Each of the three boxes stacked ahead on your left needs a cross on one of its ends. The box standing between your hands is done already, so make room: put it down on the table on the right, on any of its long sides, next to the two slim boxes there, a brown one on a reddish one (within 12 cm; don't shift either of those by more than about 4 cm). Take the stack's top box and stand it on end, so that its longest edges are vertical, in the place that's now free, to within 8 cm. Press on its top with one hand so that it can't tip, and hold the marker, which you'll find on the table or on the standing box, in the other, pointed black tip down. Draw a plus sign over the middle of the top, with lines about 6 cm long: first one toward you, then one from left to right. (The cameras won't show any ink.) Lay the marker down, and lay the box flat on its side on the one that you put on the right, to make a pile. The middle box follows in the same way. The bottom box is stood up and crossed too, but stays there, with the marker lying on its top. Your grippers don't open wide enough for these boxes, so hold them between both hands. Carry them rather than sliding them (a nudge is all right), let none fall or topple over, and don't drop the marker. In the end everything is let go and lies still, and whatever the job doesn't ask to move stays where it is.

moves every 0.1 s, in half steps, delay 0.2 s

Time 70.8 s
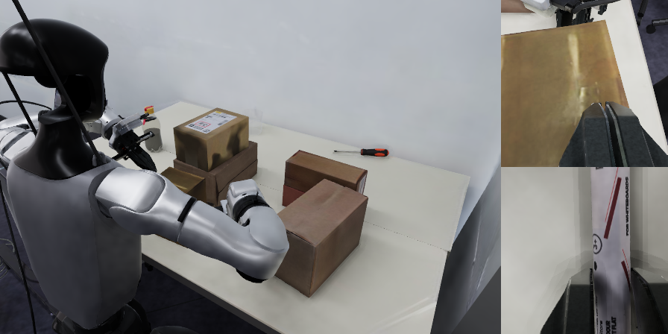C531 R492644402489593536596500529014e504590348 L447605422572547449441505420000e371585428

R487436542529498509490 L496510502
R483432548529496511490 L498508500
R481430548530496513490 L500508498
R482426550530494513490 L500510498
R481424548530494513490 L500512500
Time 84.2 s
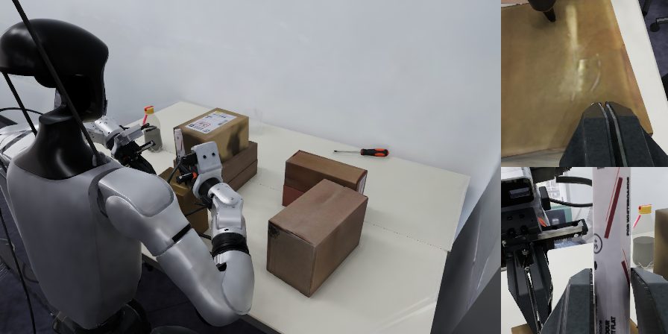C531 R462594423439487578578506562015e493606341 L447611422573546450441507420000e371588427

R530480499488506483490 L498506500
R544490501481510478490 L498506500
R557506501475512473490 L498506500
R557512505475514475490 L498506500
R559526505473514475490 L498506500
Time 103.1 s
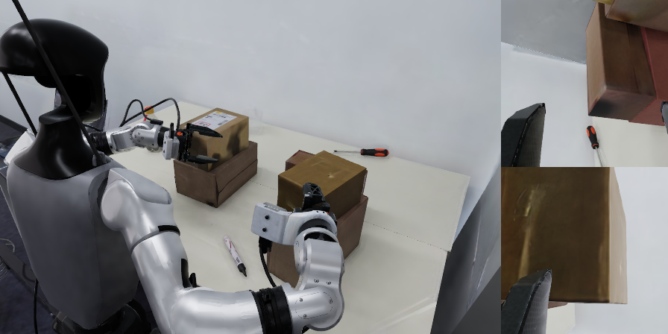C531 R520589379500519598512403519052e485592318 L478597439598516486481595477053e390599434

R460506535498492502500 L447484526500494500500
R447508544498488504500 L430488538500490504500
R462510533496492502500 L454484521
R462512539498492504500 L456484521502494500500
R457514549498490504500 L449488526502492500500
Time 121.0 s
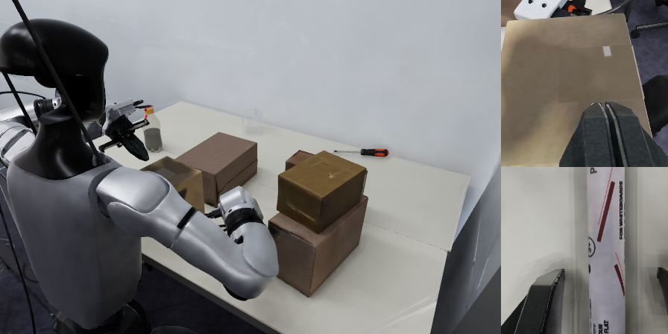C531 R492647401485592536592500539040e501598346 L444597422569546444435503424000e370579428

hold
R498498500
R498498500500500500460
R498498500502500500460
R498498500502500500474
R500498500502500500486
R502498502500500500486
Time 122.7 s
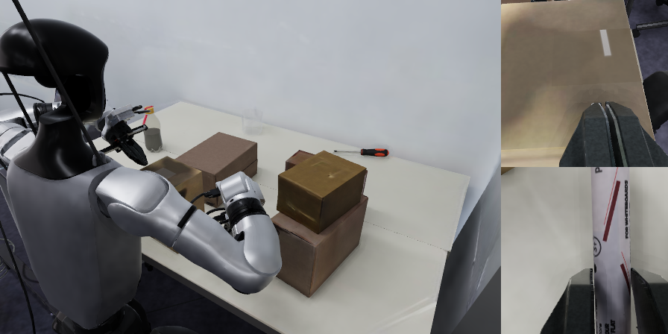C531 R489632409477584550591499542014e502596347 L442601422569546444436503423000e369580427

R483428546527492511490 L502514496
R487428546527492509490 L502514496
R483424544527492511490 L500514496
R481424541527490511490 L500514496
R482426536527490511490 L500514498
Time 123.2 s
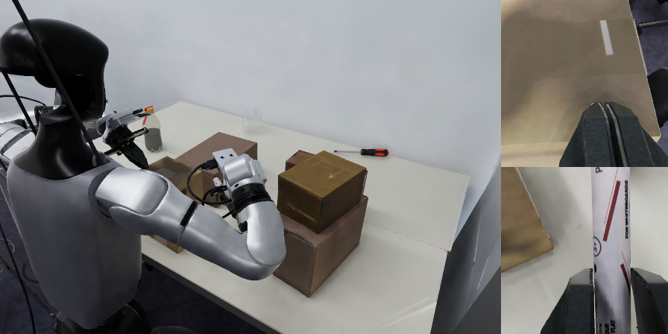C531 R485615420467568565587496549014e504594352 L443603422570545444436504423000e369581427

R482424534528490513490 L500514498
R480420533530490515490 L498514498
R481428528526490513490 L496514498
R477428525528488513490 L496514498
R473424525530488517490 L496514498497498506500
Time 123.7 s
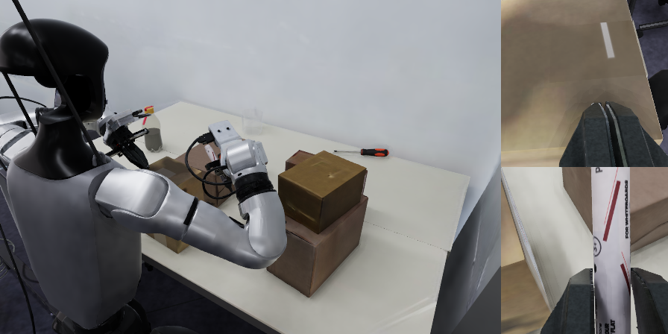C531 R481601427457553573584493554014e504594356 L443603422570544444435506424000e369581427

R476438519524490515490 L496514498497498506500
R474438515526488517490 L496514498499498506500
R467438514528486519490 L496514498499498506500
R455436513533482526490 L496514500497498506500
R451442510532484529490 L496514500497498506500
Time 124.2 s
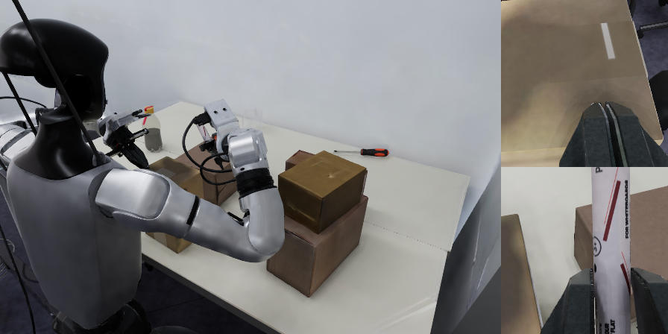C531 R474588431445532577579491560014e503596361 L443603422570544444435506424000e369581427

R450458504530484531490 L496514500497498506500
R448472500528484531490 L496514498499498506500
R466482498518488520490 L496514498497498506500
R468492498514490518490 L496514498497498506500
R470502498512490519490 L496512500497498506500
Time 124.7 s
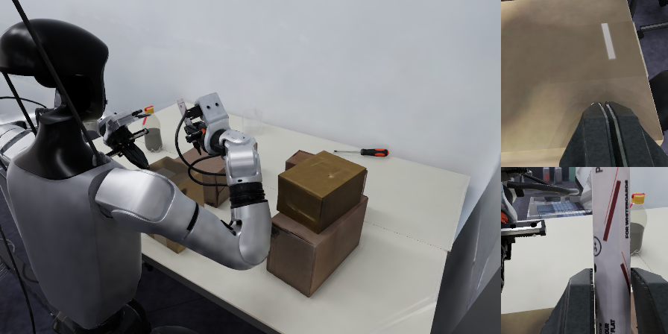C531 R464580432432502573573495568014e497605363 L443603422570544444435506424000e369581427

R464506498512490521490 L496512498499498506500
R474502499509492511490 L496512498499500506500
R478504499507492509490 L496512498499498506500
R479506496507492511490 L496512500497498506500
R480510498506492513490 L496512500497498506500
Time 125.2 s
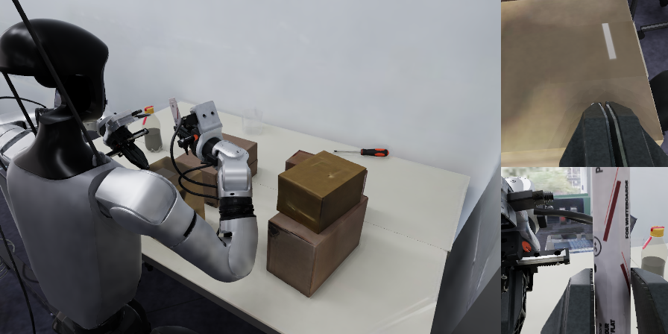C531 R459580431429489570570499571014e492611363 L443603422570544444435507424000e369581427

R480510498506492513490 L496512500497498506500
R480510498506492513490 L496512498497500506500
R482510498505494511490 L496512498497500506500
R486506500503494506490 L496512498497500506500
R490502499 L496512498499498506500
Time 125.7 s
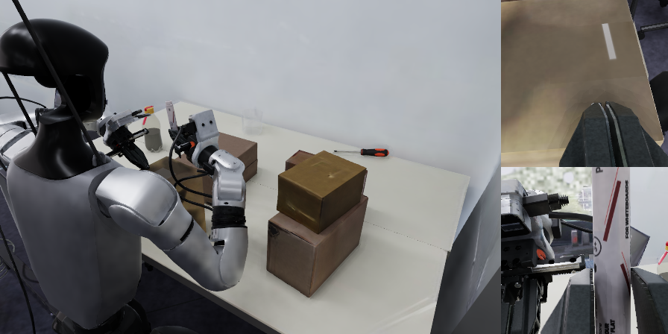C531 R457583431429479567568503573014e488614362 L443603422570543444435506424000e369581427

R492502499 L496512498499498506500
R490500497 L496512498499498506500
R490500497 L496512500499498506500
R492500499 L496512500499498506500
R494498499 L496514500497498508500
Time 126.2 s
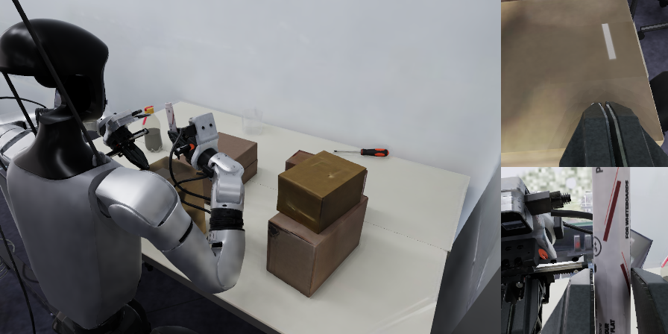C531 R456583431428478566567503574014e487615361 L443603422570543444435506424000e369582427

R496498498 L496512498497498508500
L496512498499498506500
L496512498499500506500
L496512498499500506500
L496512498497500506500
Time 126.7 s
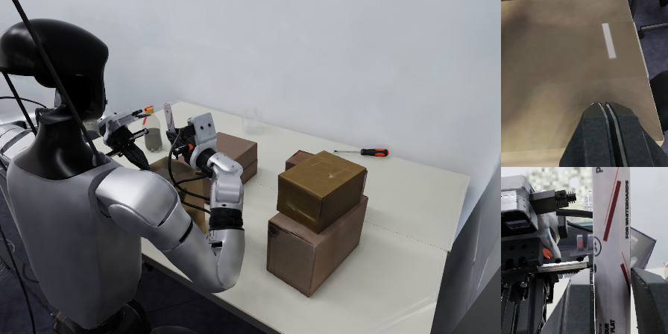C531 R455583431428478566567503575014e486615361 L443603422571544444436506424000e369581427

L496514498497498506500
L496514498497498506500
R498506500 L496514498499500506500
R498512500 L496514498499498506500
R500516502 L494514499497498506500
R502518504 L494512499497498506500
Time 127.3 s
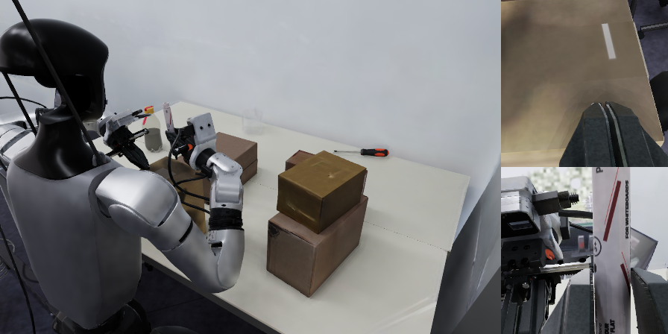C531 R455584431427477565566503575014e486615361 L443603422571543444436507424000e369582427

R502516504 L496512500497500508500
R502516502 L496512500497500508500
R502516502 L496514498499500506500
R502516502 L496512498
R502514502 L496512498
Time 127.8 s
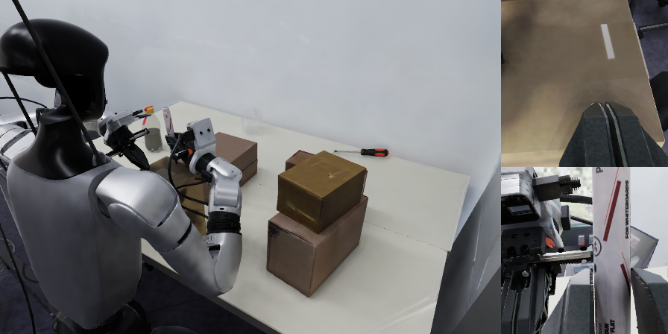C531 R455586431427478565566503575014e485616360 L443603422570544444435506424000e369582427

R502518502 L494512501499498506500
R500500500500500500490 L494512501499498506500
L496512500499498506500
L496512500499498508500
L496512498499498508500
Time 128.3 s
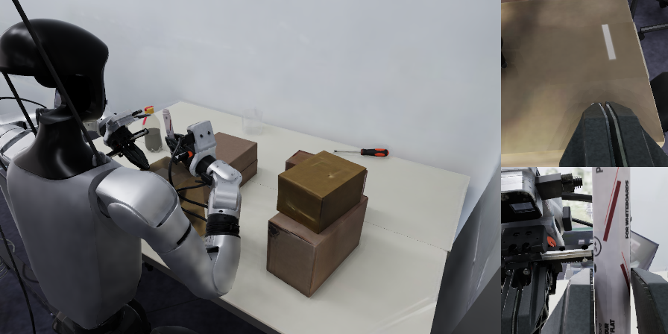C531 R455586431427476564565501576014e484617360 L443603422571543444435507424000e369582427

L496512500499498506500
L494512499499498506500
L494512501499500506500
R499504494 L494512501497500506500
R497506488494504499490 L496512500497498506500
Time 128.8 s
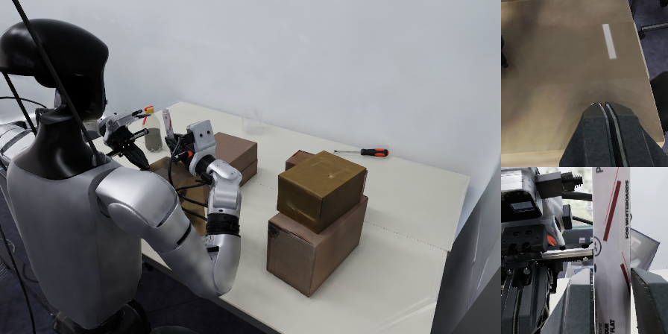C531 R455586431427476564566502575014e484617359 L443603422571544444436507424000e369582427

R487506475 L496512498499498506500
R478506464 L496512498499498506500
R471506455 L496512500499500506500
R468504453 L496512500497500506500
R471504457 L494512501497500506500
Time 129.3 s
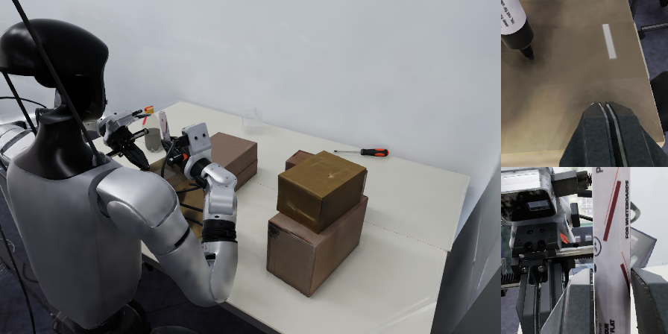C531 R452586425429477567568503573014e483617355 L443603422571544444436507424000e369582427

R471504461 L496512498499498506500
R479504472 L496512498499498506500
R484504482 L496512498499498506500
R491504491 L494512501497498506500
R495502495 L494512501497498506500
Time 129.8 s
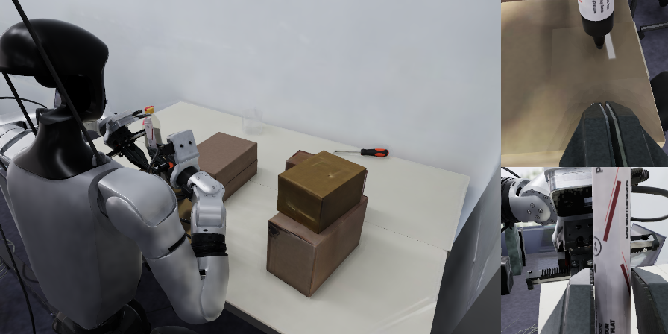C531 R447586418428478566567503574014e481618348 L443603422570544444435507424000e369582427

R498492498 L494512501497498506500
R498482498e523488505 L496512498499500506500
R495478511e526488519 L496512498499500506500
R492482521 L496512498499498506500
R487492540 L496512500499498506500
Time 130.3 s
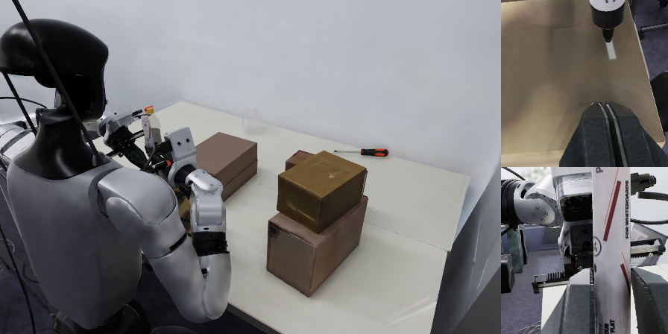C531 R447584418428479566567502574014e482617351 L443603422571543444435507424000e369582427

R486502554 L494512501499498506500
R490514552 L494512501497500506500
R495522543 L494512501497500506500
R499526524 L496512500499498506500
R499526510 L496512498499498506500
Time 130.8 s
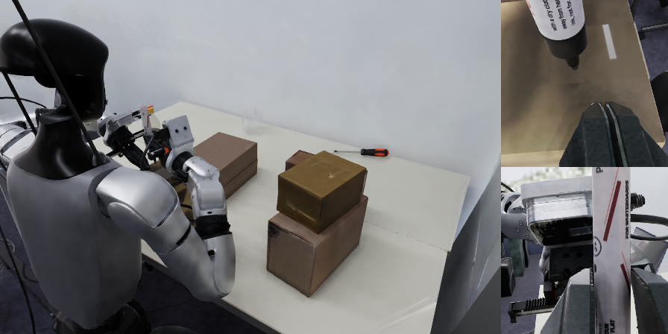C531 R445584427428479566567504574014e484617358 L443603422571543444435506424000e369582427

R500520502 L496512498499498506500
R498512502 L494512501499498508500
R498506502 L494512501499498508500
R498506502 L494512501499500508500
R507504495 L496512500497500506500
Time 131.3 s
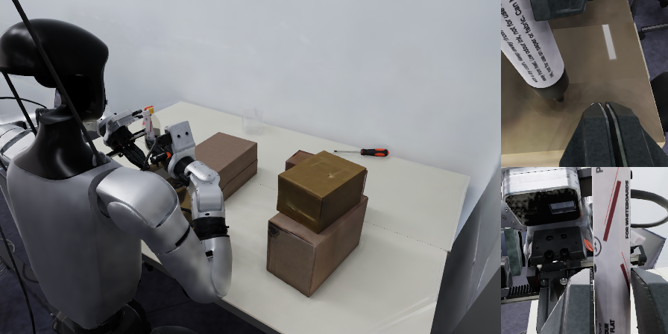C531 R445587429428478566567503574014e483617358 L443603422571544444436507424000e369582427

R515504490 L496512500497498506500
R530504482 L496512498499498506500
R540504477 L496512498499498506500
R530504482 L494512499499498506500
R528504485 L494512499497500506500
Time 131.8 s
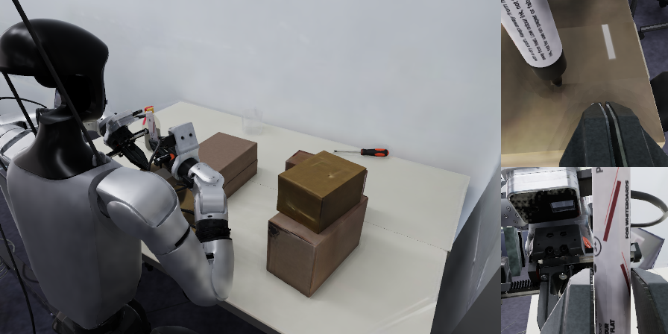C531 R449586426428478566567503574014e484617355 L443603422571544444436507424000e369582427

R526504485 L494512501499500506500
R528504483 L496512500499498506500
R523504487 L496512498499500506500
R519504492 L496512498499500506500
R517504492 L494512501499500506500
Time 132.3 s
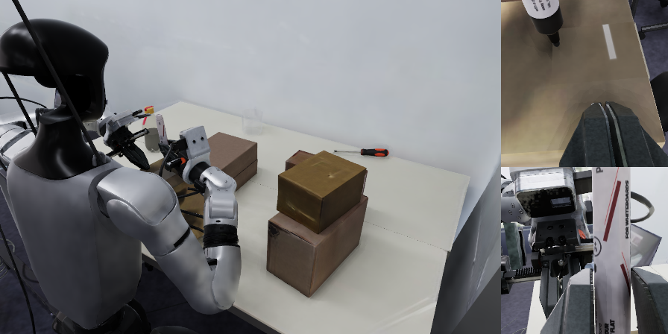C531 R454586422428478566567503574014e486616351 L443603422571543444436507424000e369582427

R519504492 L494512501499498506500
R519504492 L496512500499500506500
R519504492 L496512498499500506500
R515504492 L496512500499498506500
R509504495 L494512499499498506500
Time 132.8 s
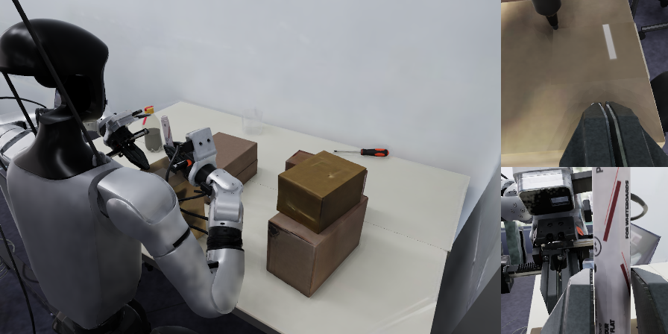C531 R457586421428478565567503574014e486615349 L443603422570544444435507424000e369582427

R506504499 L494512501497498506500
R504504500 L494512501497498506500
R504504500 L496512500497498508500
R504504500 L496512498497500506500
R504504502 L496512498499500506500
R502504502 L496512498499500506500
